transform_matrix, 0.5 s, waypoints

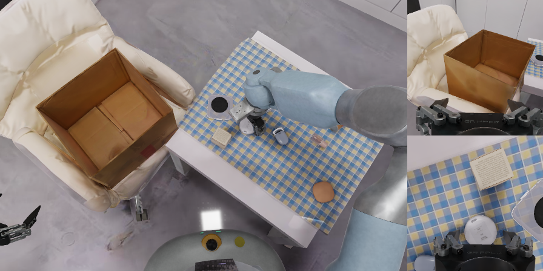R 504 -167 14, 0 -1 -100, 87 50 0, 78. L 294 454 257, 75 -32 -59, -38 -93 2, 104. Camera 171 18 1075, 28 -3 -96, -10 -99 0
right matrix: -0.500 0.866 -0.003 0.504 0.866 0.500 -0.005 -0.167 -0.003 -0.005 -1.000 0.014; gripper: 0.078
left matrix: 0.550 -0.375 0.746 0.294 -0.202 -0.927 -0.317 0.454 0.810 0.024 -0.586 0.257; gripper: 0.104

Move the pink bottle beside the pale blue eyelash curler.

right matrix: -0.328 0.945 -0.004 0.494 0.945 0.328 -0.016 -0.196 -0.014 -0.009 -1.000 0.054; gripper: 0.074
